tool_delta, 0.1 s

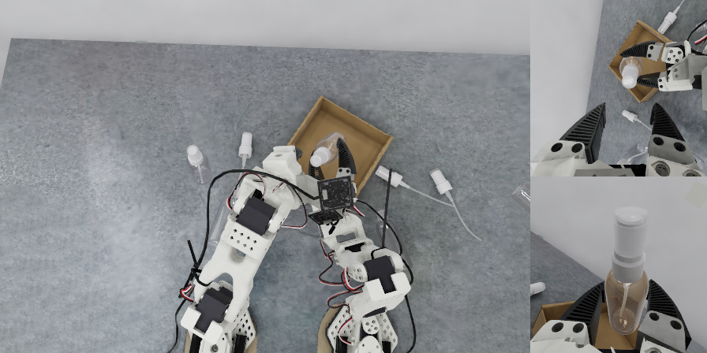R 98 713 261, -27 -13 95, 86 -49 18, 37. L 50 625 208, 35 70 62, 17 60 -78, 43. Camera 848, 0 96 29, 100 -1 0

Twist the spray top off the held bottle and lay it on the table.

R507502505498503497463 L504500501500501504499
